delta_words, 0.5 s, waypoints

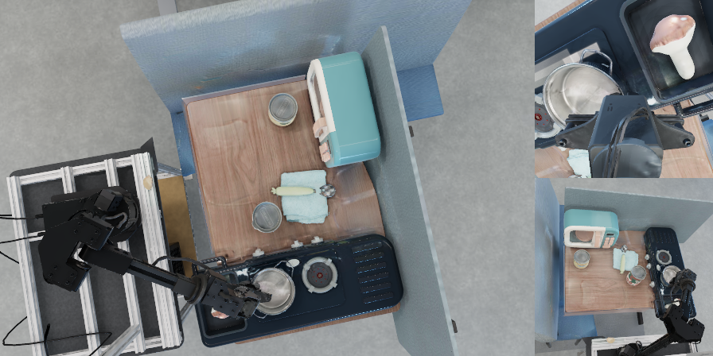R -34 871 -191, 13 99 -5, -97 14 22, 7. Camera 964, 0 100 5, 100 0 0

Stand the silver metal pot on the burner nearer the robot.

R down 7 tipleft 1 close 7
